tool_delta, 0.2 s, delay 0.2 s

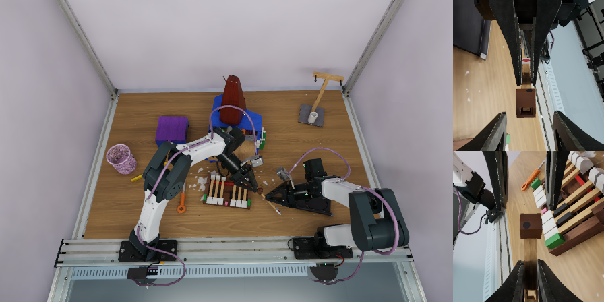R 146 876 310, -95 30 -6, 19 71 68, 9. L 93 857 342, 68 40 -62, -18 -72 -67, 36. Camera 968, -1 87 50, 100 1 0

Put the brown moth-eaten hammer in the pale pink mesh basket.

R499501500499499500491 L503497516500502500499
